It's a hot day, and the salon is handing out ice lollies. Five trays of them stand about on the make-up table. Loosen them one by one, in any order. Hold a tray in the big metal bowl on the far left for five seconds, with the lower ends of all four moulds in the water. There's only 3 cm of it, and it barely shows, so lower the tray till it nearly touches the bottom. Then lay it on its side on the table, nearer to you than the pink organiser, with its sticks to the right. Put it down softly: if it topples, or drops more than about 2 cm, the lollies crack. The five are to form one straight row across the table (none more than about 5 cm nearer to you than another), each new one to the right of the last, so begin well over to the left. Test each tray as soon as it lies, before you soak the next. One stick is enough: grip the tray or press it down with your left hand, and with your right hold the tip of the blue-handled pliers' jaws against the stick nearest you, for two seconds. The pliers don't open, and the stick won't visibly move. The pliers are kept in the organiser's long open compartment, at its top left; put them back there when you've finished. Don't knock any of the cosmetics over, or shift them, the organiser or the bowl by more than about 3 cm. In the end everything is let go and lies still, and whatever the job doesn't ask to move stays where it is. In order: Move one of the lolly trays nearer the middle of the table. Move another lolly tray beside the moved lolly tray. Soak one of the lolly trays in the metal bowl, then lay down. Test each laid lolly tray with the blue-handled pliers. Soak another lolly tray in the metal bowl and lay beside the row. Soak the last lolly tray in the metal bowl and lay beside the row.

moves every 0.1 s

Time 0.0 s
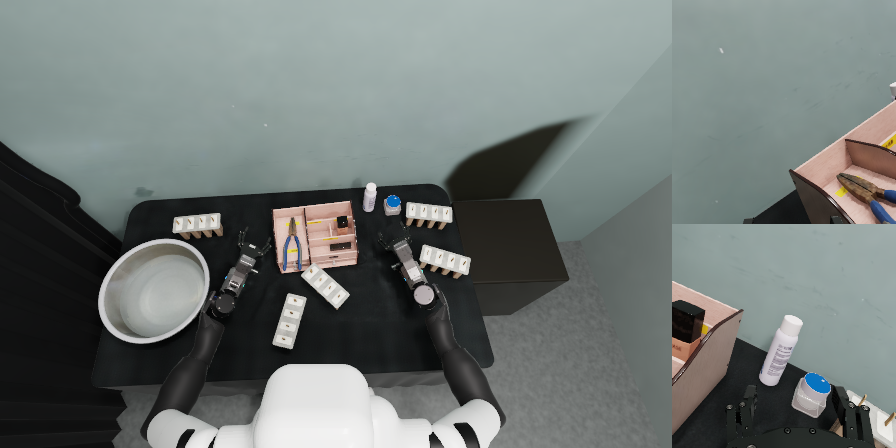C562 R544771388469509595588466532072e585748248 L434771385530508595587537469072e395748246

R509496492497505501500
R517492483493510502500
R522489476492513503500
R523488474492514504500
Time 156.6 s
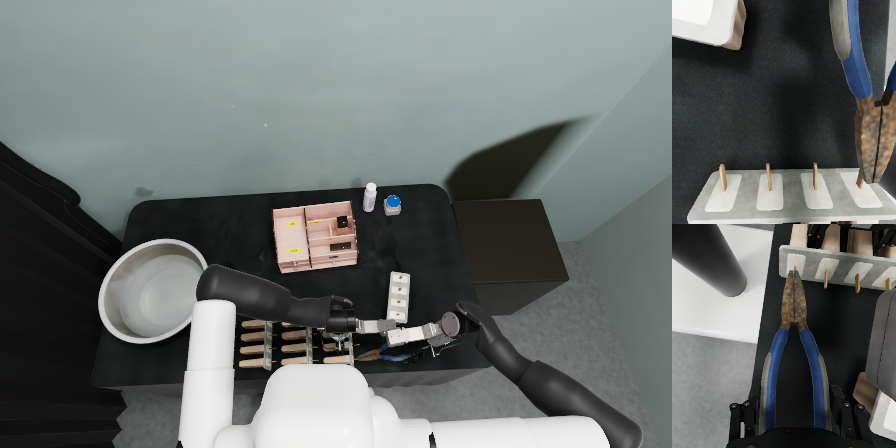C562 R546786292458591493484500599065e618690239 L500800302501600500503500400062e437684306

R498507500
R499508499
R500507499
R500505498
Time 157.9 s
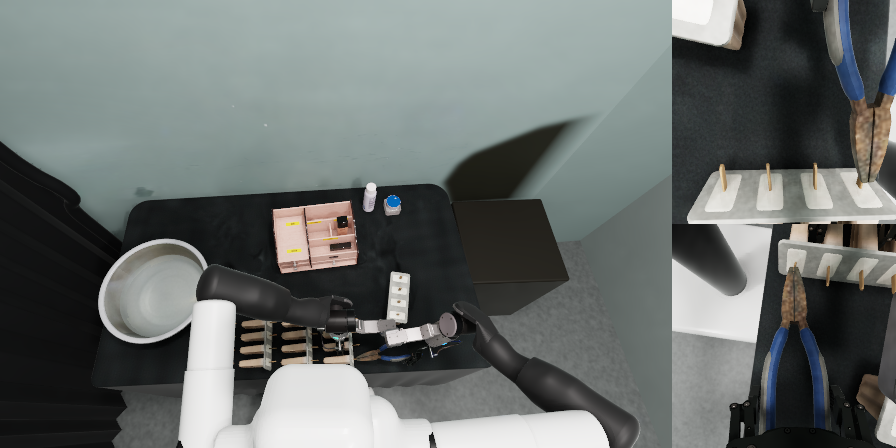C562 R546788292459591493484501599065e618690241 L500800302501600500503500400062e437684306

hold
R499500500
hold
hold
hold
R500501500
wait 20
R500500500500500500490
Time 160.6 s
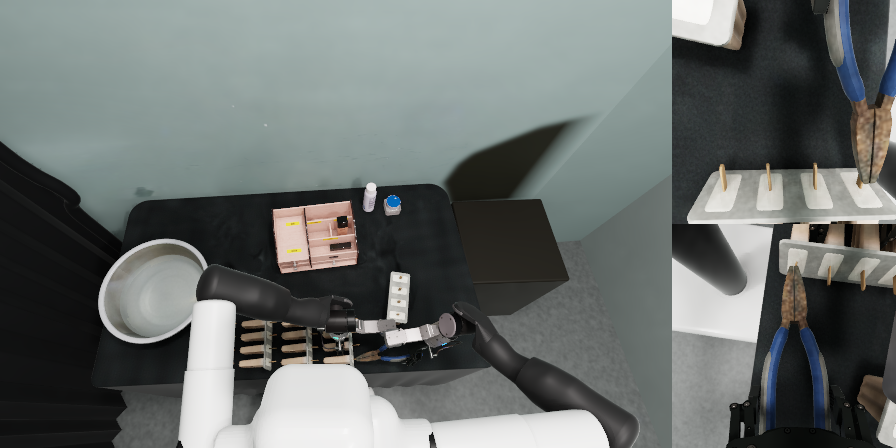C562 R546789292459591493484501599065e618690241 L500800302501600500503500400062e437684306

hold
hold
hold
hold
L500501500500500500514
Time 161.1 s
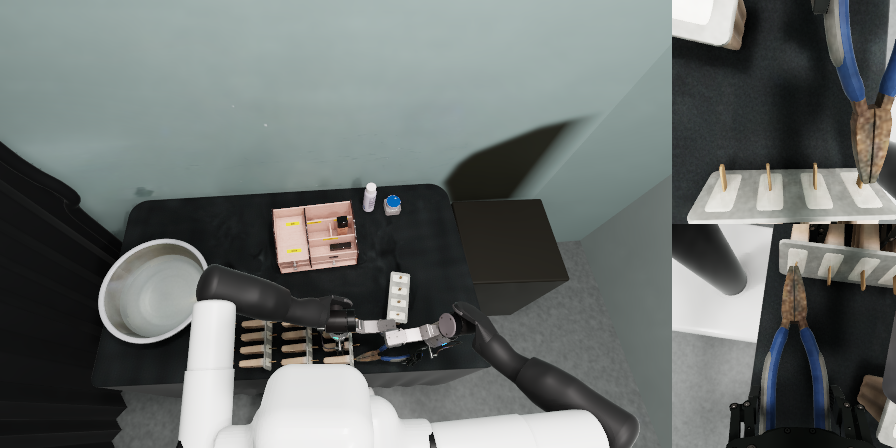C562 R546789292459591493484501599065e618690241 L500800302501600500503500400062e437684306

L500501500500500500512
L500501500500500500510
hold
hold
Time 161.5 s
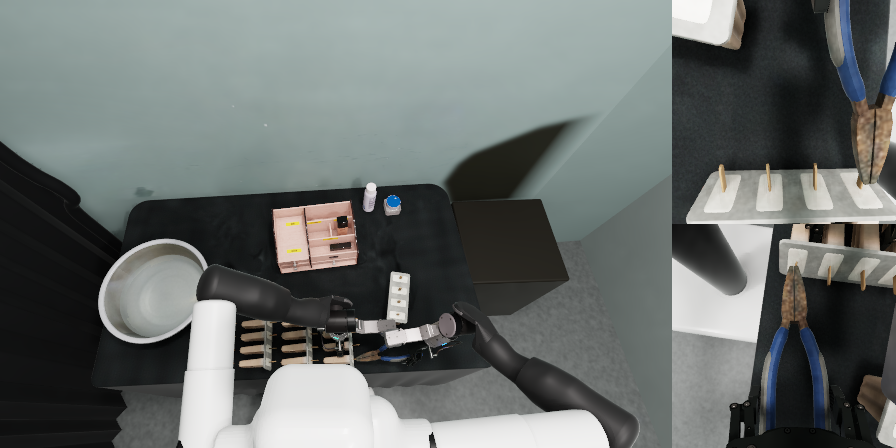C562 R546789292459591493484501599065e618690241 L500800302501600500503500400072e437684306

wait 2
R505493499
R509486498
R520484498501502499490 L500489500
R529487497502504498490 L500478500
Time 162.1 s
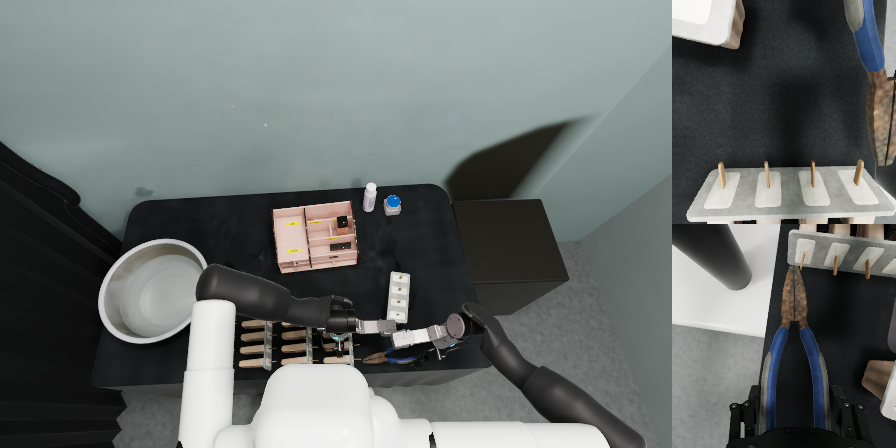C562 R552785290461592493485502599065e618691233 L500798302501600500503500400072e436683306

R522492498501505498490 L500480501
R522494496501505498490 L504481505501501495500
R529495494502505497490 L507477508500502491500
R527496495501506497490 L507478510500501492500
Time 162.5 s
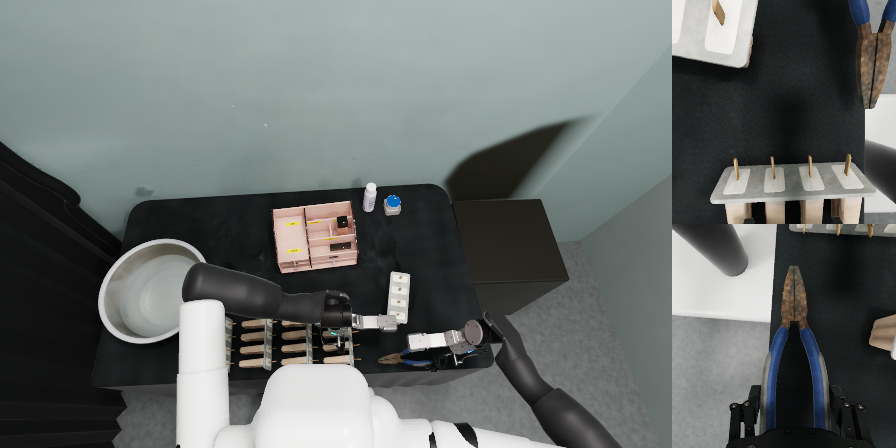C562 R563783287465593496492501600065e617692221 L502790304508600500501500400072e431678305

R527496494501506497490 L508486512501501490500
R532496493501506497490e495491477 L512492514501502486500
R527497493500505497490e496488483 L508495511500501489500
R529498492499505496490 L507497511499501489500
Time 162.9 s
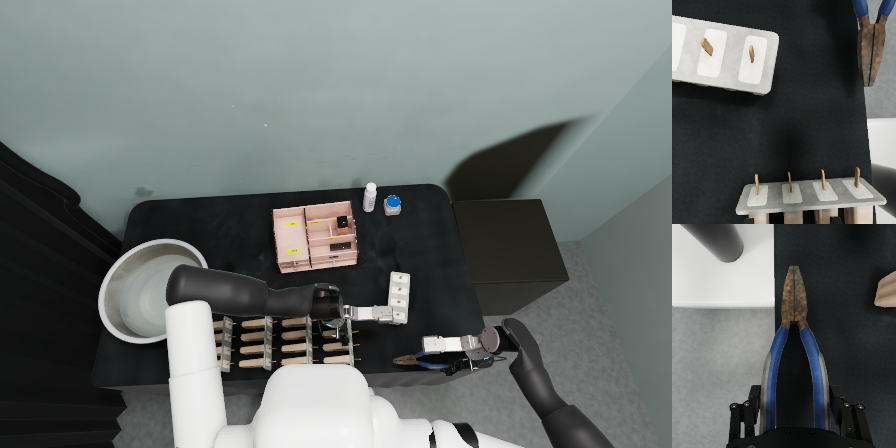C562 R574782285469595499499501600065e615690213 L507787309525597500498501400072e424677303

R533497491500506496490 L510496513499501486500
R529497494501506497490 L506497513499500489500
R514498497500503499490e498487496 L509497514499501488500
R503498500e501485504 L513496517500502483500
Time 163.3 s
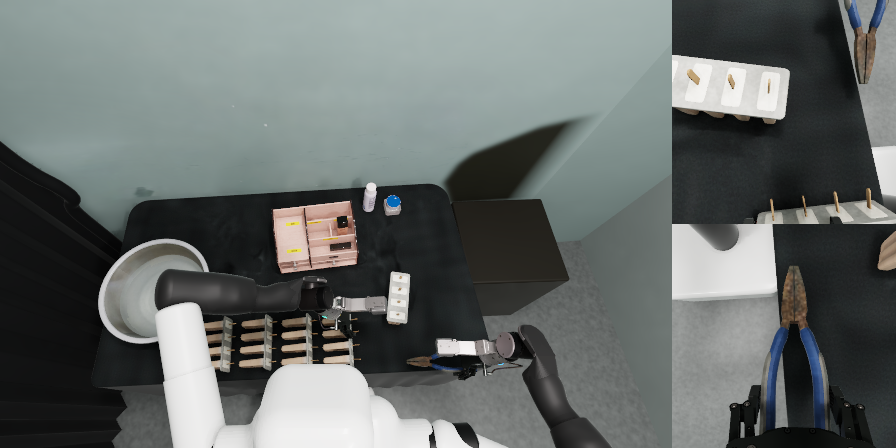C562 R583781282472596501505500600065e613688208 L512785314544590498495501400072e417680303

L513496520499502482500
L512497519498502482500
L513496520499501482500
L512496519498501482500
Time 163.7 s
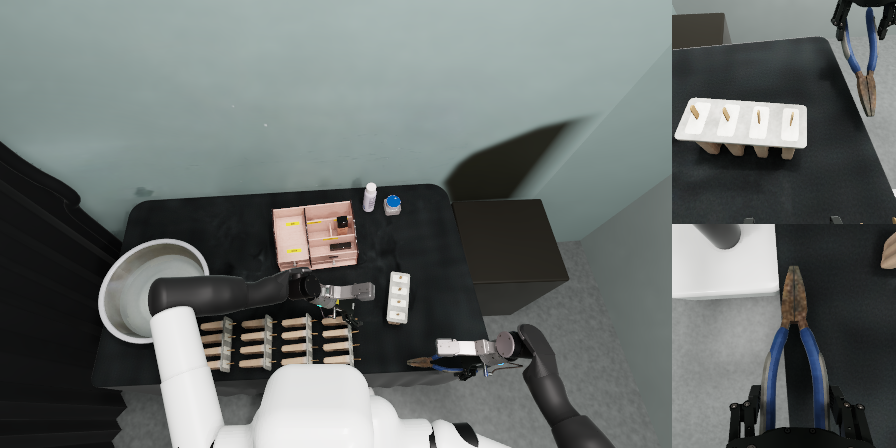C562 R583782282472596500505501600065e614686209 L518783320564577495492501400072e412687302

Re500491503 L514495519498502482500
Re501490504 L514496521498502482500
R501501498 L507499513499501490500e499522498
L507500511499500491500e500521498
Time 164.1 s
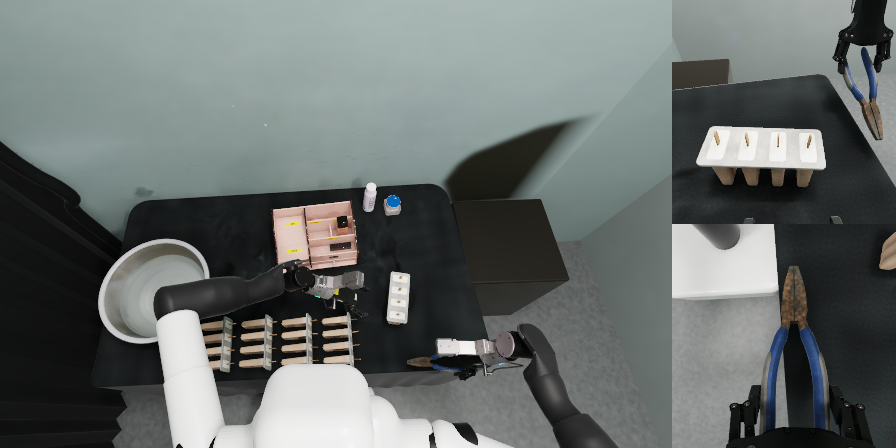C562 R583781282472596501505501600065e614684210 L523781327580559491488501401072e412697301

L510495512498501488500
L509498513498501489500
L506498507499500494500
Re500491503 L505499506499500495500
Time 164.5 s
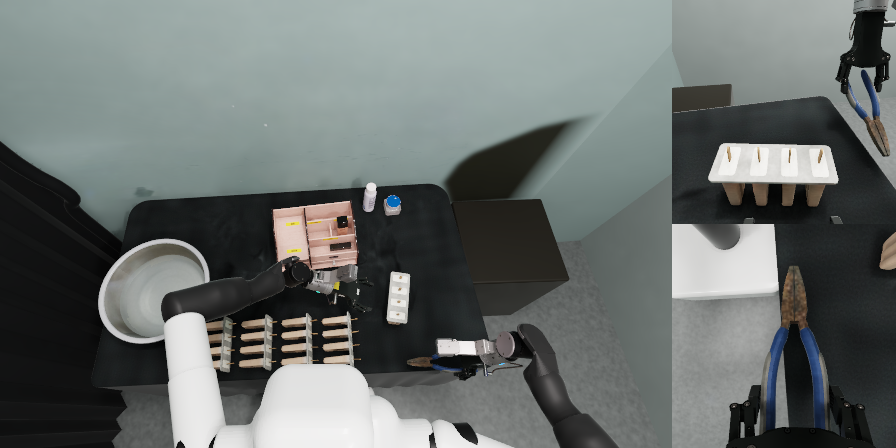C562 R583781282472596501505501600065e614684210 L526780331587548488486500401072e414704301

Re500491504 L506497506499501494500
L505498507499501494500
L505497506499501494500
L505498507499500495500
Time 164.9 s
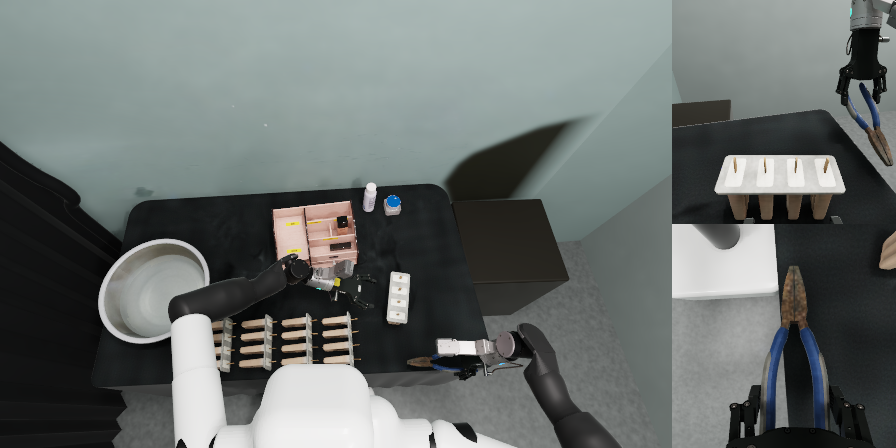C562 R583781282472596501505501600065e614682211 L528779333590541486485500401072e416708301

L505498506499500495500
L504498504499500496500
L502499502
hold
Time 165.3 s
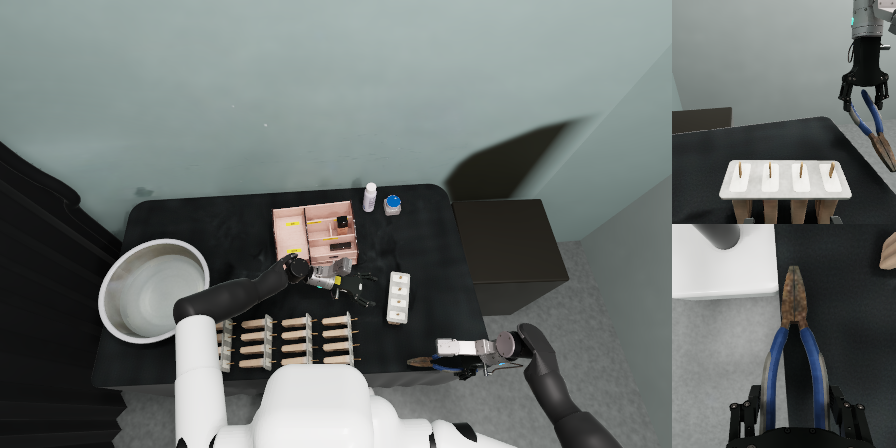C562 R583781282472596501505501600065e614682211 L529779334592537486485500401072e418711301

hold
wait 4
L506509500500501500500
L511517500
L516522498500502500500
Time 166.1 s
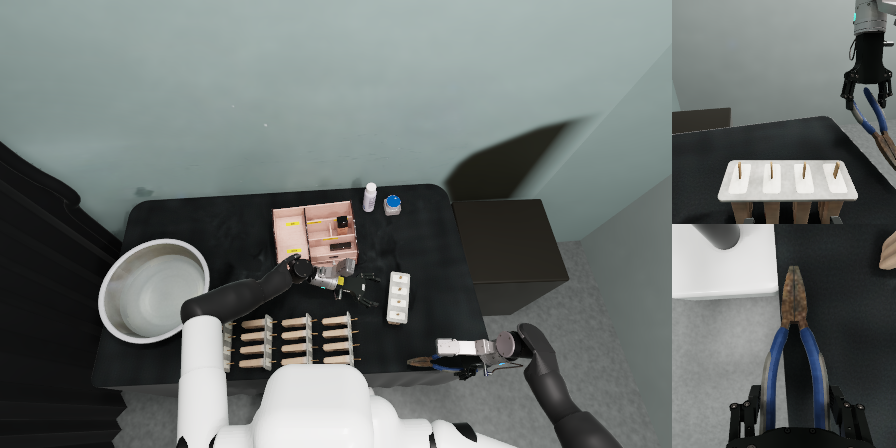C562 R583781282472596501505501600065e614682211 L532782335592536485484500401072e422714301

L518523498
L512515499
L512510497
L514508498
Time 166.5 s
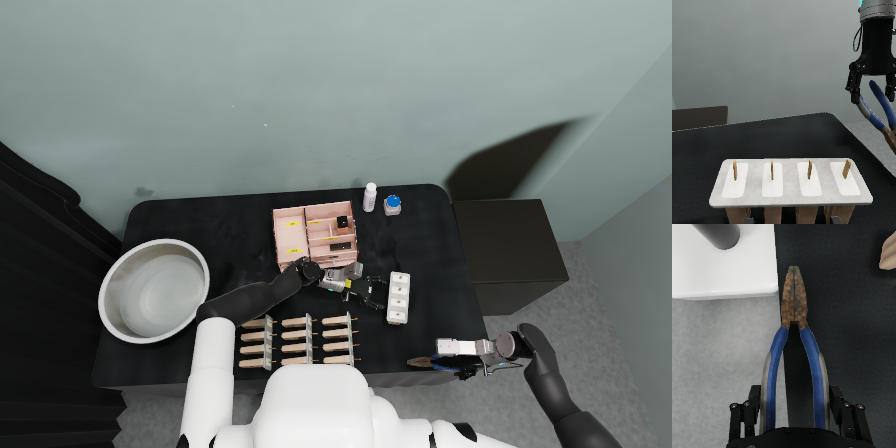C562 R583781282472596501505501600065e614682211 L538788334592536484483500402072e429718300

L514508497
L511506498
L509505498
L509505498e506510496
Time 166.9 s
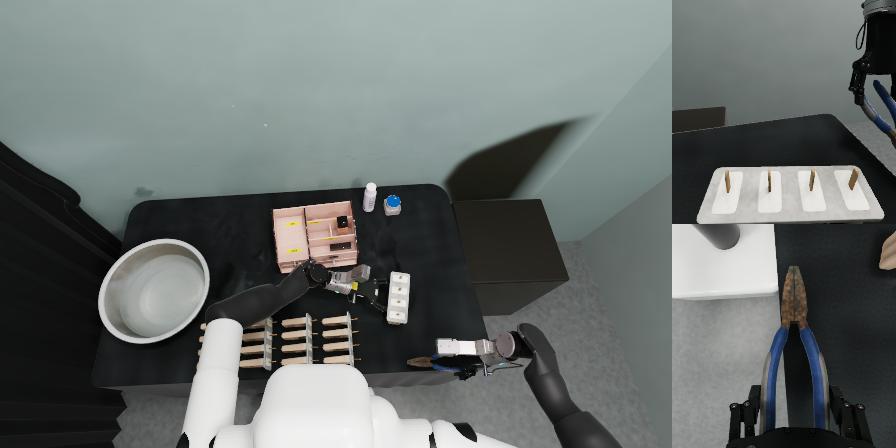C562 R583781282472596501505501600065e614682211 L543790333592537483482500402072e433721300

L505504500e504510496
L506502500
L506503500
L507503498
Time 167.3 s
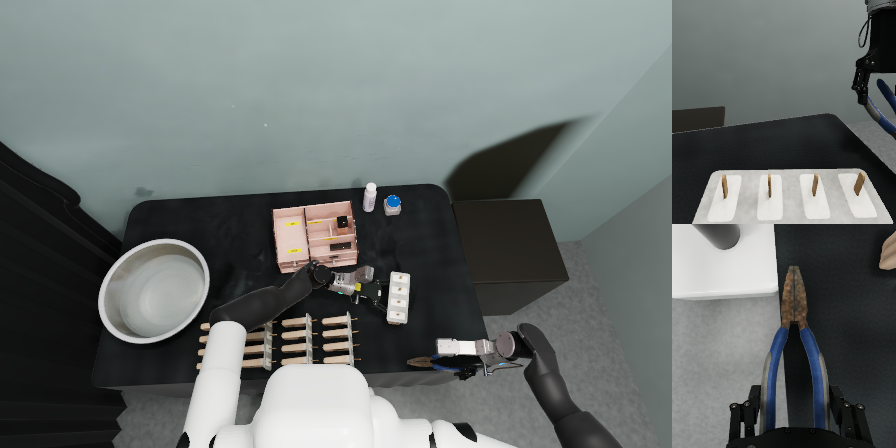C562 R583781282472596501505501600065e614682211 L545791332592536483482500402072e435723299

L506503499
L504502500
L501502500
hold
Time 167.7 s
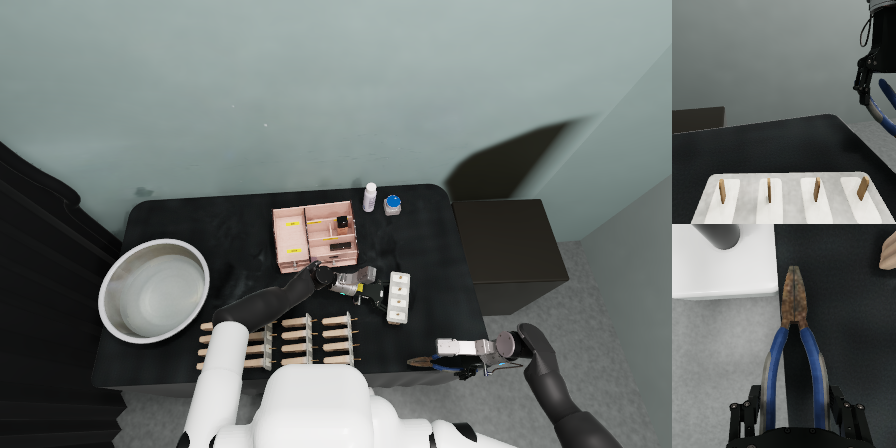C562 R583781282472596501505501600065e614682211 L547791332592536484482500402072e437724298

L500501500500500500460
L500500500500500500460
L500500500500500500460
L500500500500500500460
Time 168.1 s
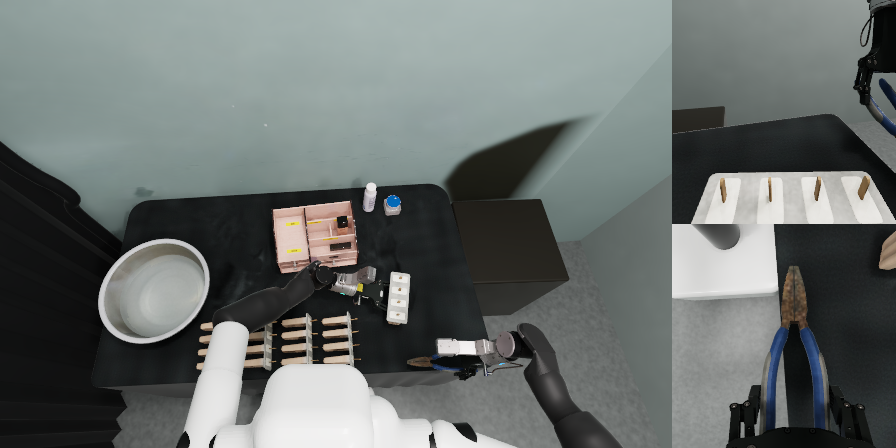C562 R583781282472596501505501600065e614682211 L547791332592536484483500402062e436724298

L500500500500500500460
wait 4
L498490500
L497479500
L485474504501497500490
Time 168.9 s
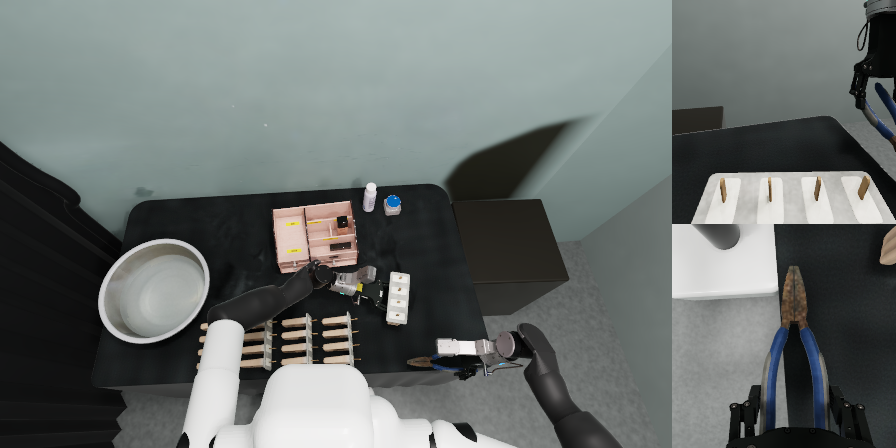C562 R583781282472596501505501600065e614682211 L545788332592537484483499401062e432721299

L474475506501494500490
L467479505501493500490
L480487503500496500490e472492496
L479488502500496500490e473494494
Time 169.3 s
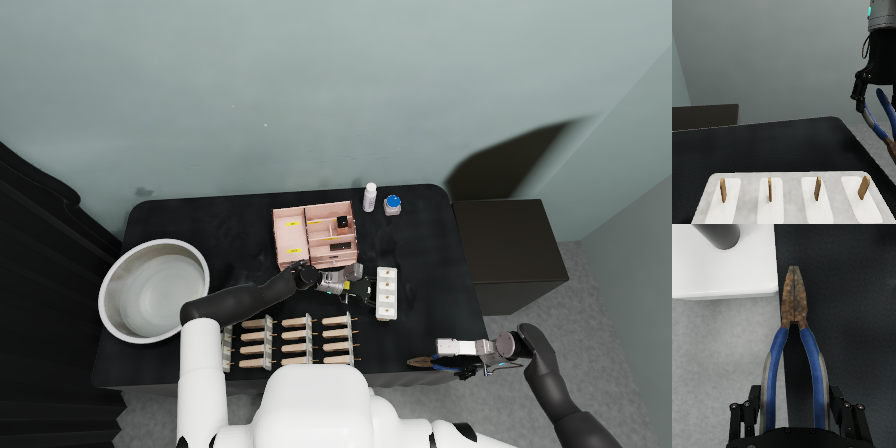C562 R583781282472596501505501600065e614682211 L535782333592538491491500400062e418715299

L474483503500494500490
L466481506500492501490
L478485505501495500490
L478486503501495500490
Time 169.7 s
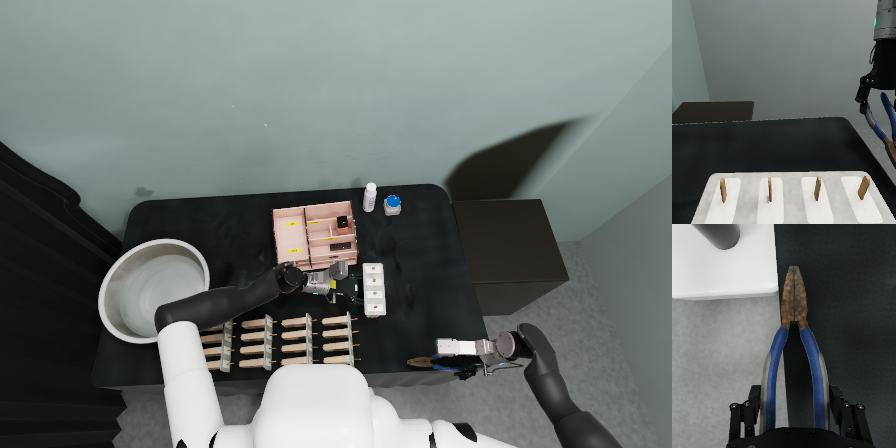C562 R583781282472596501505501600065e614682211 L525776335592539499499500400062e406710296

L472485503500494500490
L465482505500493500490
L478487504500495500490
L478487503500495500490
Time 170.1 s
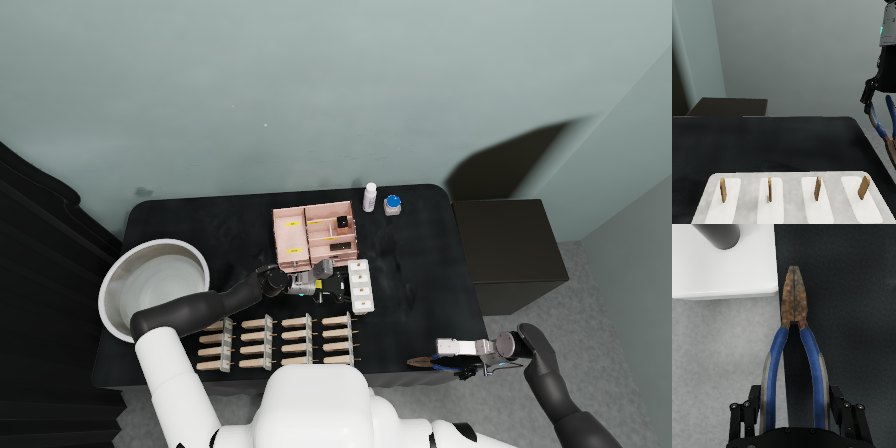C562 R583781282472596501505501600065e614682211 L514771336591540506507500400062e396706291

L472485503500494501490e474492481
L465483506500492501490e470491477
L479485505501495499490
L478486504501495500490
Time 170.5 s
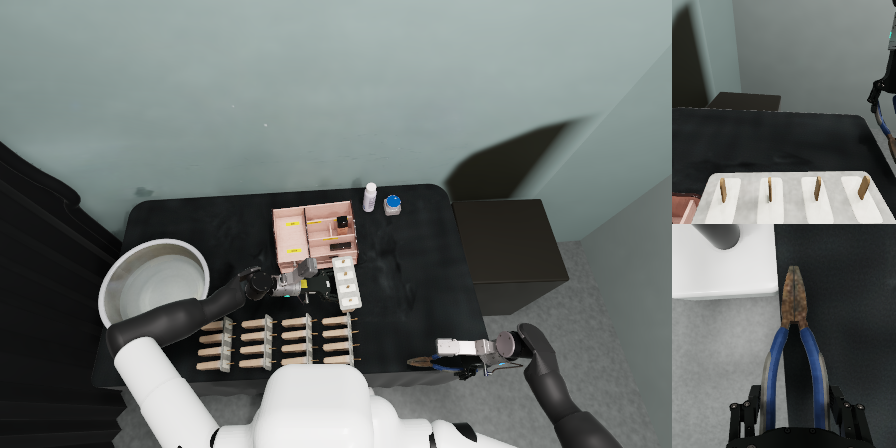C562 R583781282472596501505501600065e614682211 L503767337590541514515499401062e387703284

L472483504500493500490
L466481506500492500490
L478487504501495500490
L477489505501495500490
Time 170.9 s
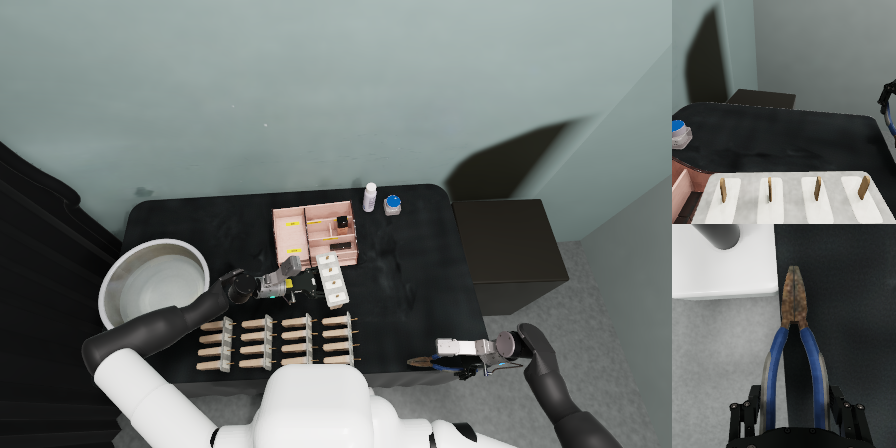C562 R583781282472596501505501600065e614682211 L492763338588542521524500403062e379699277

L470488504500494501490
L464487506500492501490
L477490503500495500490
L476494503500495500490
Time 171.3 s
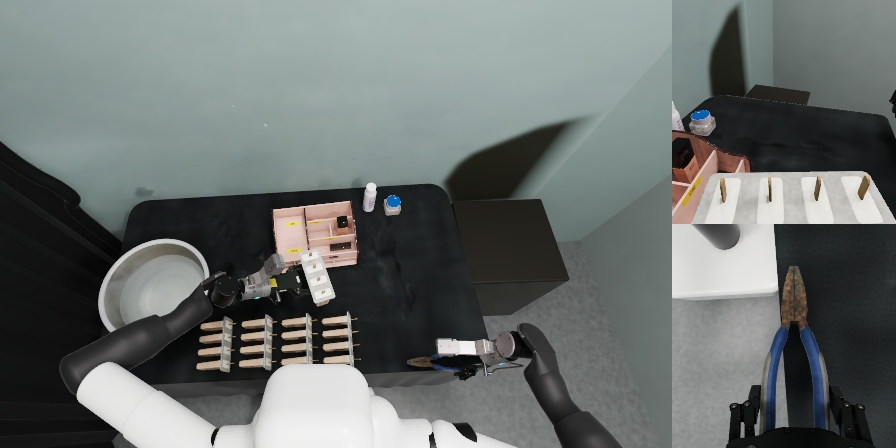C562 R583781282472596501505501600065e614682211 L481759340585544528532500405062e374696269

L469494503500494500490
L462493505500492501490
L476494504501495500490e492500480
L477496504501495500490e493501481
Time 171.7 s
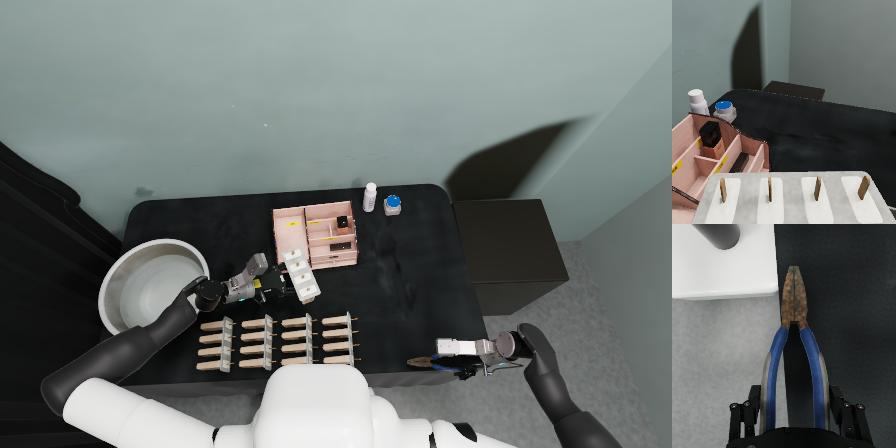C562 R583781282472596501505501600065e614682211 L469758341582545535539500408062e370694260

L469497504500493500490
L461498505499492501490
L476497503500495500490
L476497504500495500490
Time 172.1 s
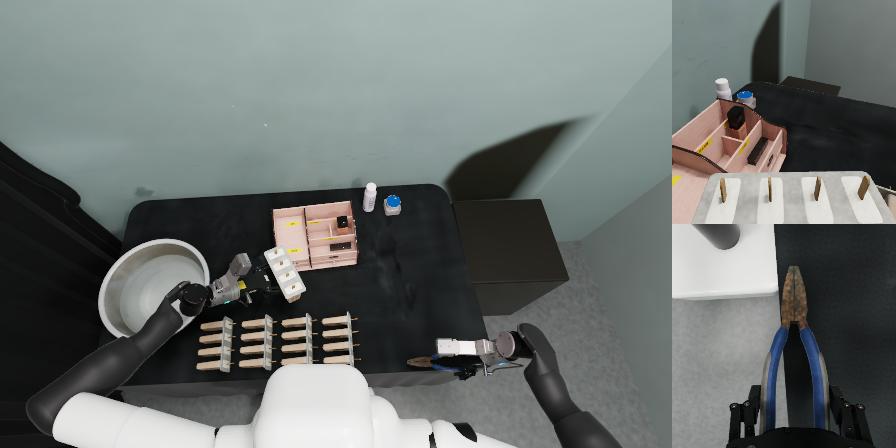C562 R583781282472596501505501600065e614682211 L458758342579546541547500412062e367693253

L469497504500493500490
L461498505500492501490
L474498504500495500490
L475497504500495500490
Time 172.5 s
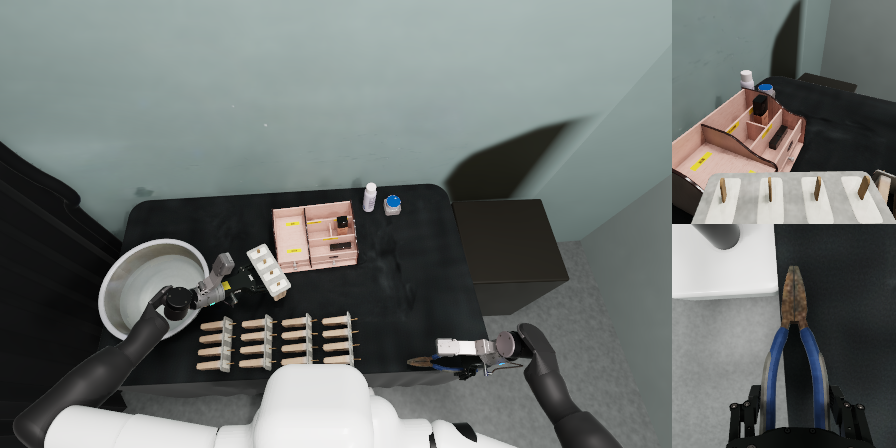C562 R583781282472596501505501600065e614682211 L446758343575547547554499416062e366692247

L469497504500493500490
L460497506500491501490
L474498504501495500490
L475497504501495500490
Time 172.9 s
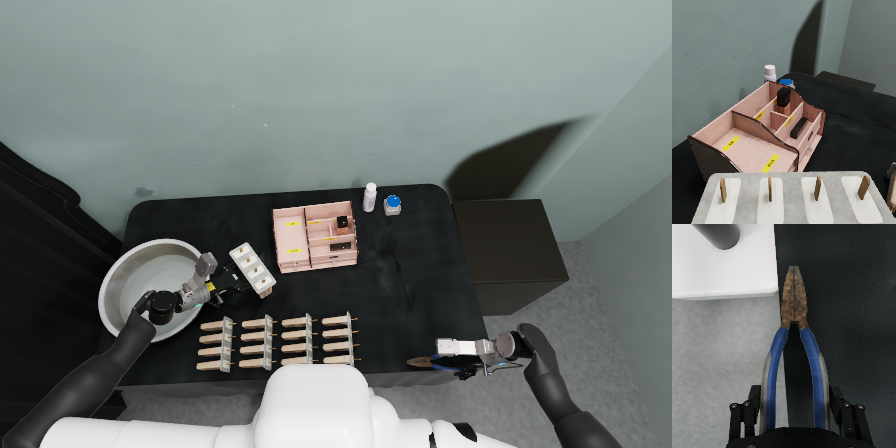C562 R583781282472596501505501600065e614682211 L434758345570548553561500421062e365690241

L469498503500494500490
L460499505499492501490
L474498504500494500490
L474497504500494500490
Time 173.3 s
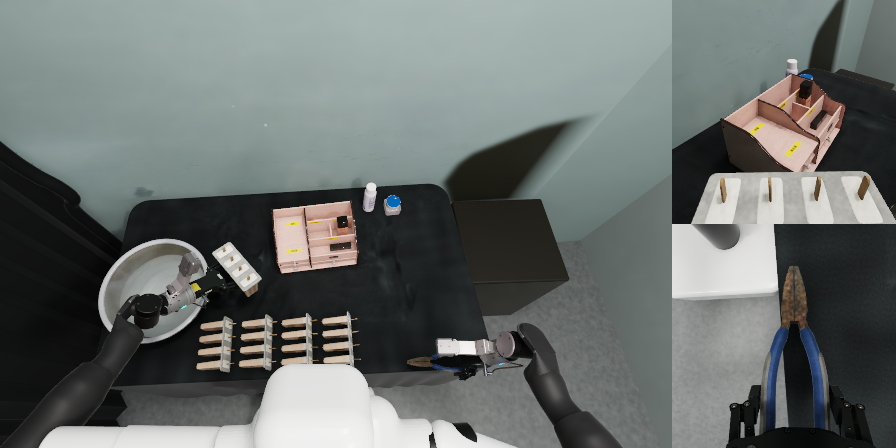C562 R583781282472596501505501600065e614682211 L423758346565549558567500426062e365689238

L468497504500494500490
L460498505500492501490
L474497504501494501490
L475497503500495500490
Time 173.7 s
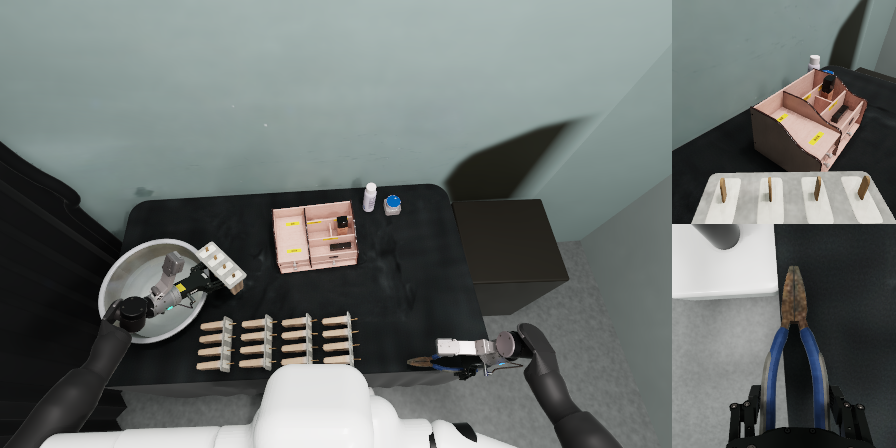C562 R583781282472596501505501600065e614682211 L410758347559550563573500432062e365689234

L468497504500494500490
L459497506500492501490
L474497504500494500490
L474497504500494500490
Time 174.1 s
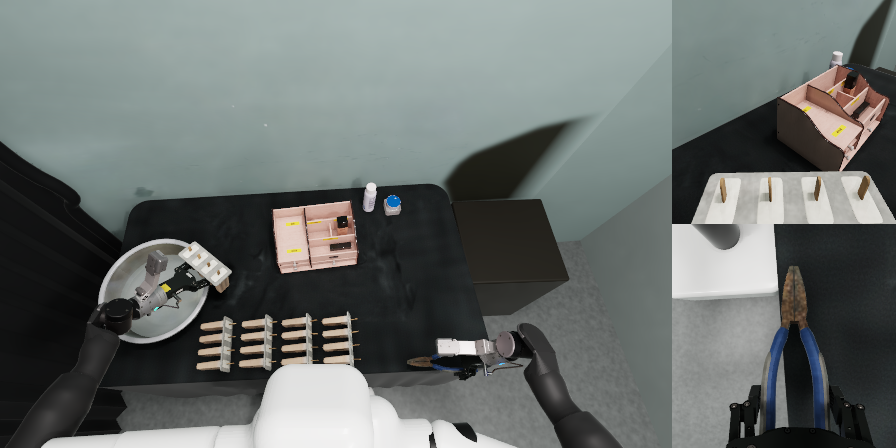C562 R583781282472596501505501600065e614682211 L398759348553551567578499438062e365688233

L468498504500493500490
L460499505500492501490
L475500503500495501490
L475504503500495500490
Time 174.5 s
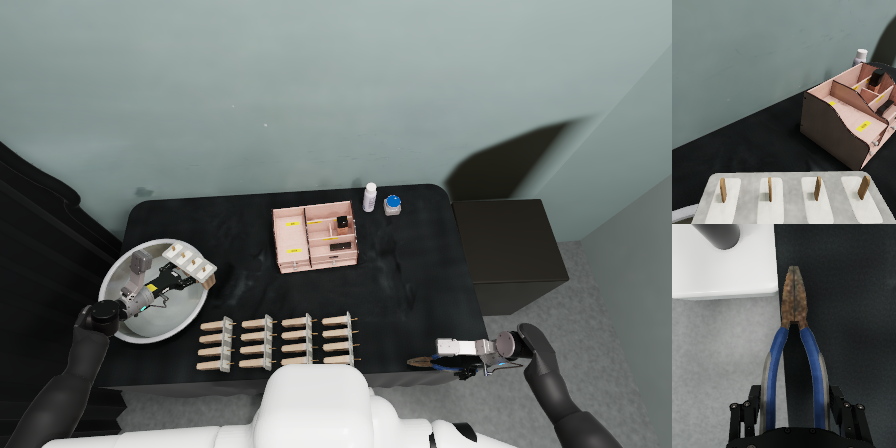C562 R583781282472596501505501600065e614682211 L387759350547552571583500445062e365688232

L469508503500493500490
L462510504500491501490
L478506503500495500490
L480509503500495500490
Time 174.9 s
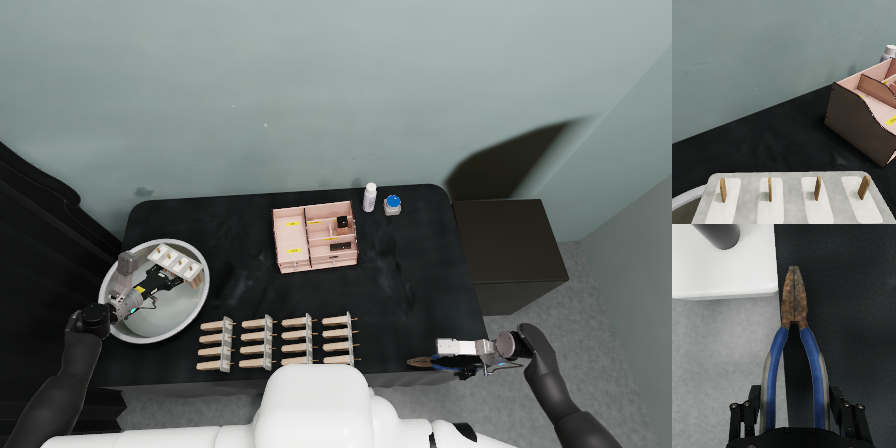C562 R583781282472596501505501600065e614682211 L375763351540553575588500453062e365689234

L475515504500494500490
L468520503499492501490
L481512502499495500490
L483514502499496500490
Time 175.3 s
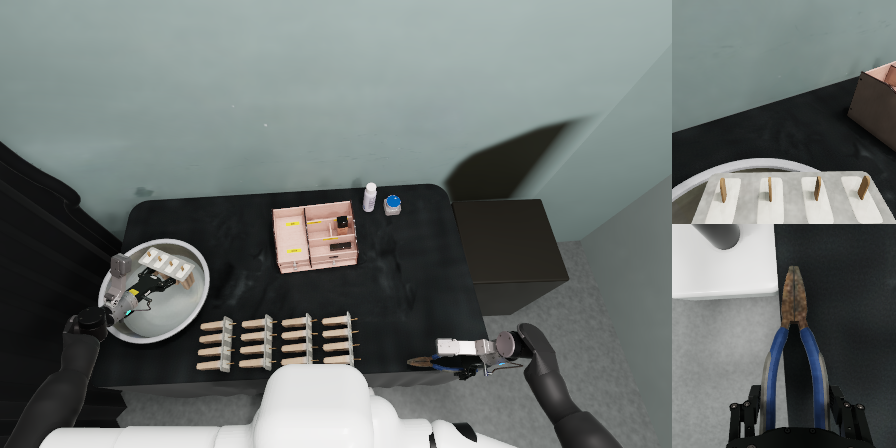C562 R583781282472596501505501600065e614682211 L366769352534554577592500460062e365690238

L478519504500495500490
L474524502499494501490
L481524501499495501490
L488522501500496500490
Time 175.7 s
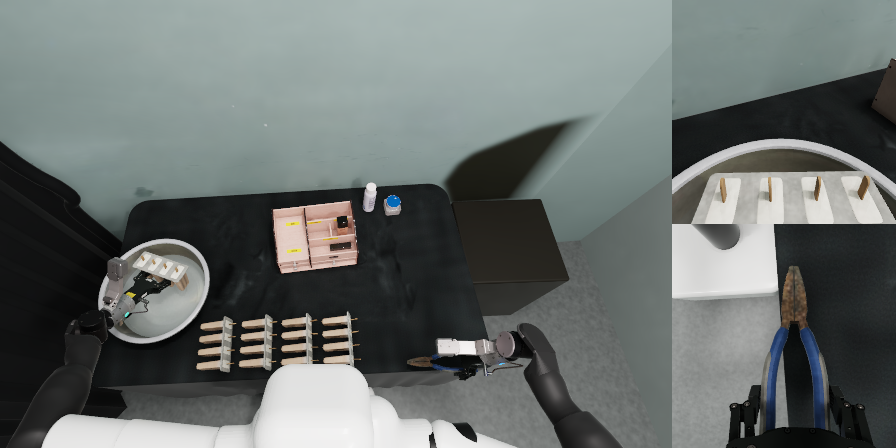C562 R583781282472596501505501600065e614682211 L358778353528555579594500467062e365693243

L492519501e502513508
L493513501e501511504
L496510501
L498509501
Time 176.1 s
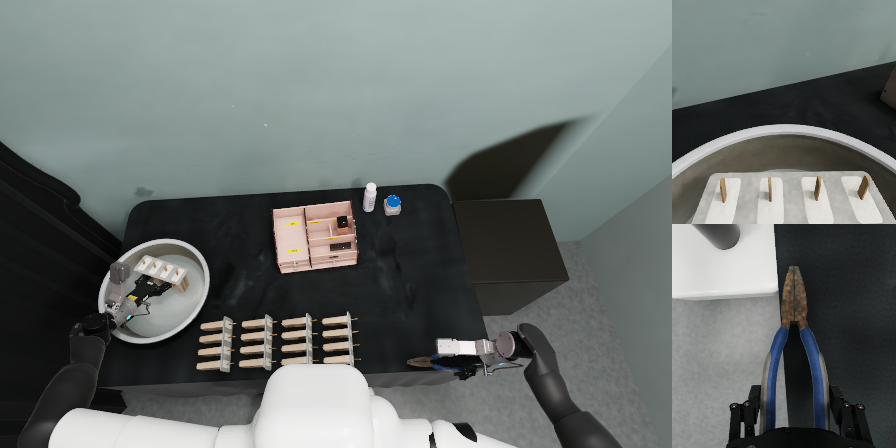C562 R583781282472596501505501600065e614682211 L356784353527555579595500468062e366697246

L499507502
L499507501
L499506501
L499506501
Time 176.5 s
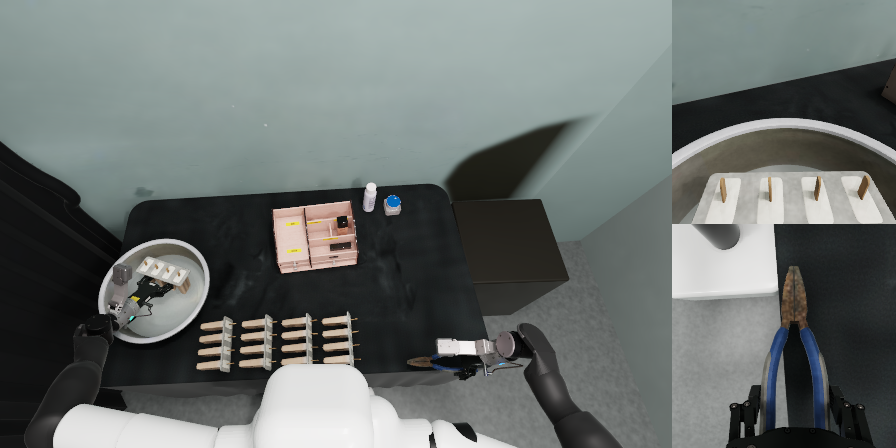C562 R583781282472596501505501600065e614682211 L356788353527555579595500468062e366699248

L499506501
L499504501
hold
L499498501
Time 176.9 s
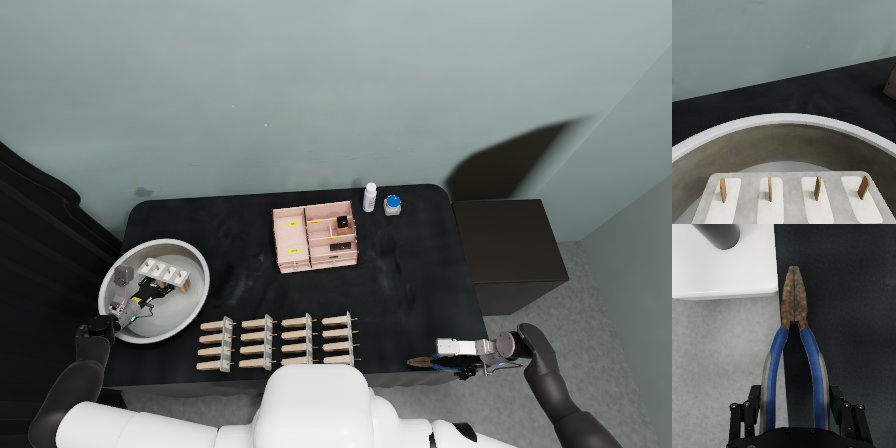C562 R583781282472596501505501600065e614682211 L356789353527555579595500468062e367700249

L499498501
L499498501
L499498501
hold
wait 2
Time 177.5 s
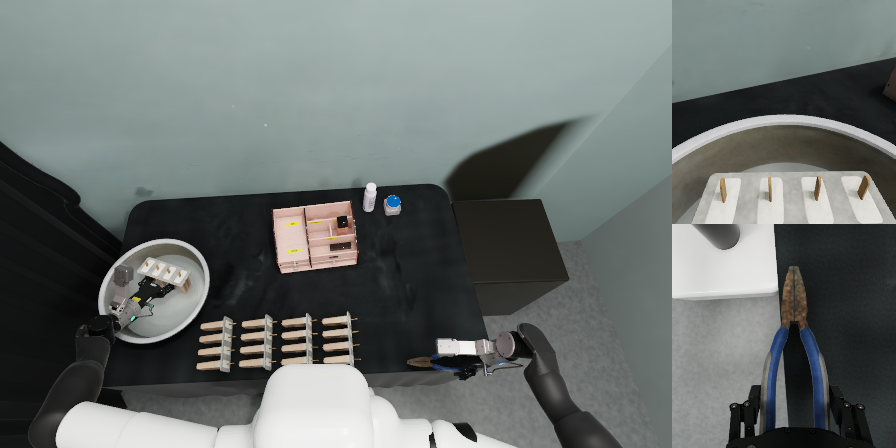C562 R583781282472596501505501600065e614682211 L356789353527555579595500468062e367700249

hold
hold
hold
hold
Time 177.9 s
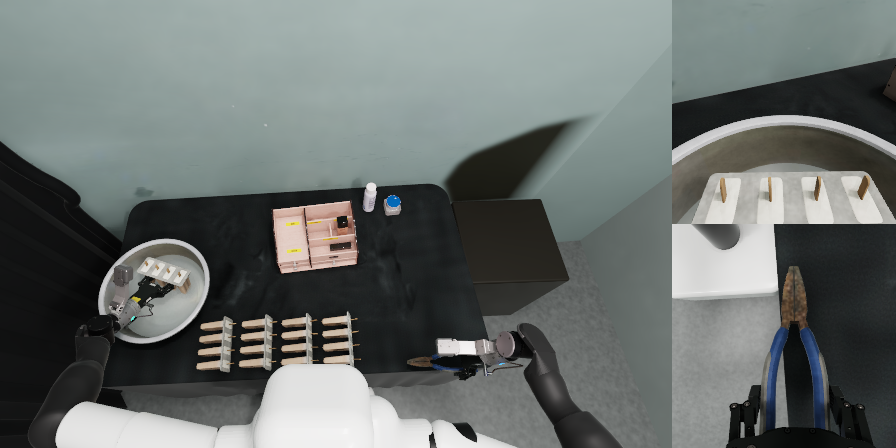C562 R583781282472596501505501600065e614682211 L356789353527555579595500468062e367700249

hold
hold
hold
hold
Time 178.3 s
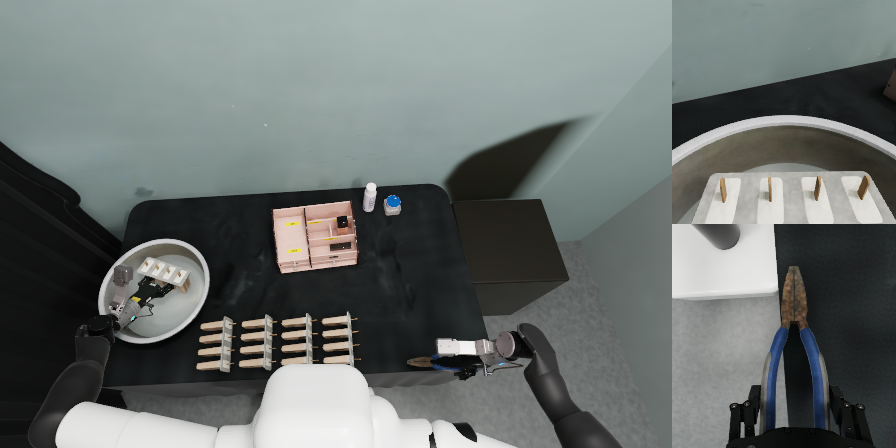C562 R583781282472596501505501600065e614682211 L356789353527555579595500468062e367700249

hold
hold
hold
hold
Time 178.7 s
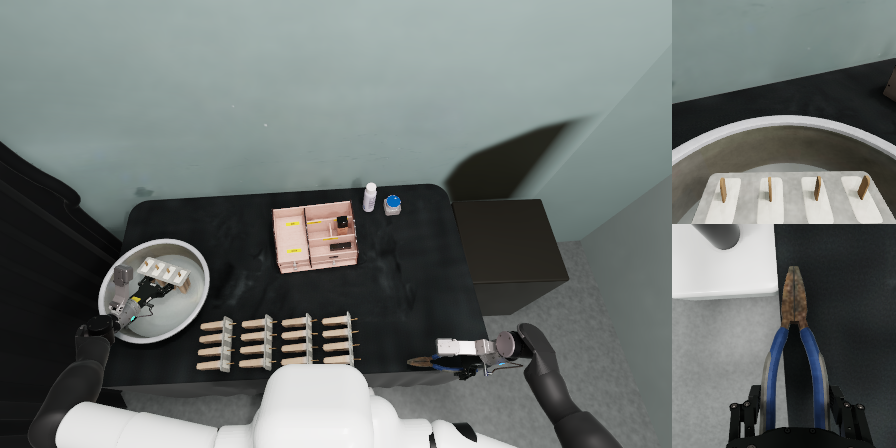C562 R583781282472596501505501600065e614682211 L356789353527555579595500468062e367700249

hold
hold
hold
hold
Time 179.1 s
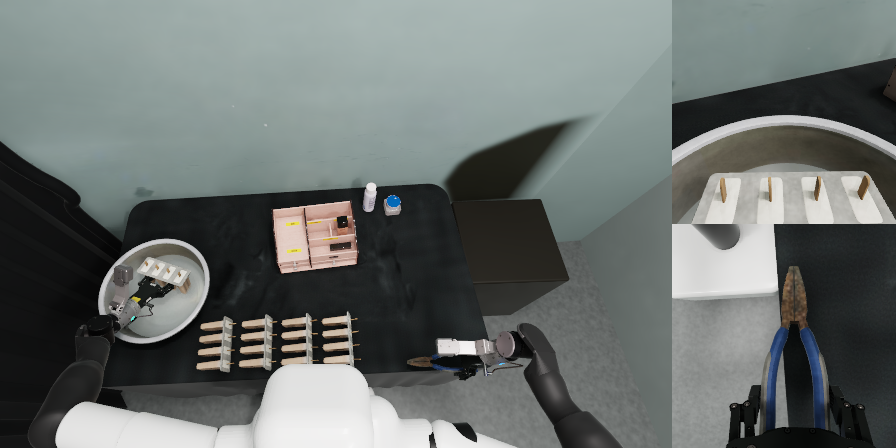C562 R583781282472596501505501600065e614682211 L356789353527555579595500468062e367700249

hold
hold
hold
hold
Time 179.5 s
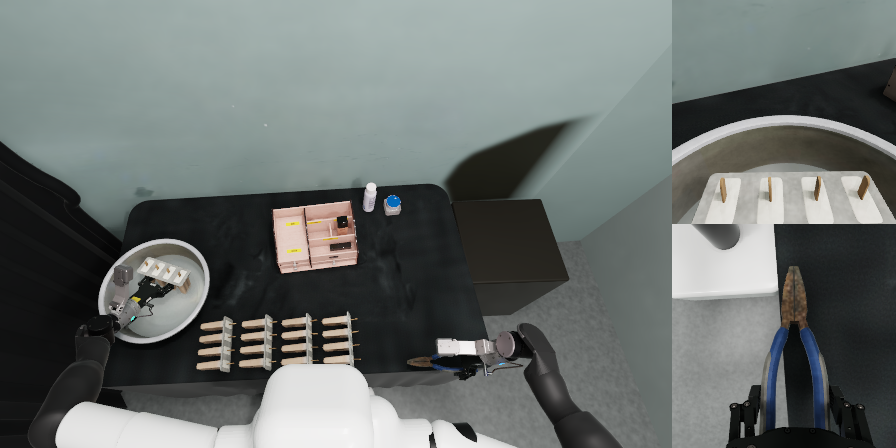C562 R583781282472596501505501600065e614682211 L356789353527555579595500468062e367700249

hold
hold
hold
hold
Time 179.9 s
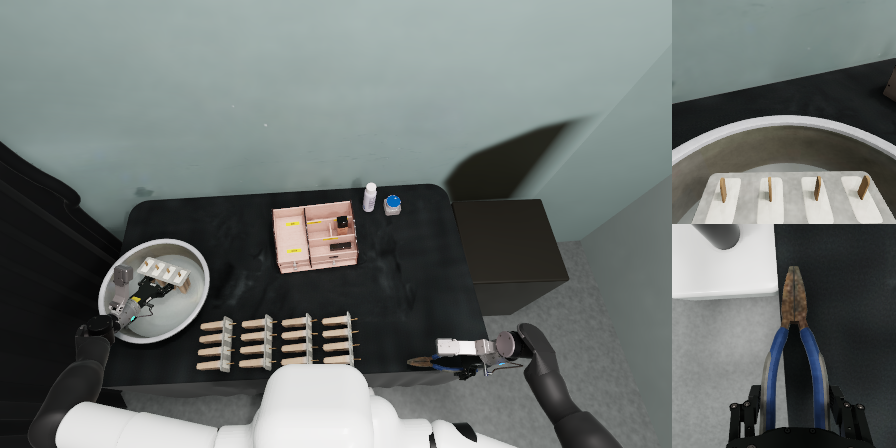C562 R583781282472596501505501600065e614682211 L356789353527555579595500468062e367700249

hold
hold
hold
hold
